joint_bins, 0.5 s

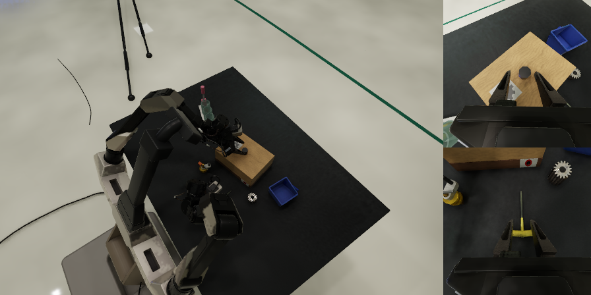R joints 64 90 -19 -38 -56 23, 236 -139 47, 67 11 -74, 15 -99 -2, 37. L joints -50 110 -87 -14 21 10, 454 -29 134, 69 -44 -57, -54 -84 -1, 53. Camera 47 -473 1038, 30 46 -84, 83 -56 -1

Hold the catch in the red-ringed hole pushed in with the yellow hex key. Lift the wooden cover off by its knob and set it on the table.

128 128 128 128 128 128 91 127 134 115 135 128 129 132
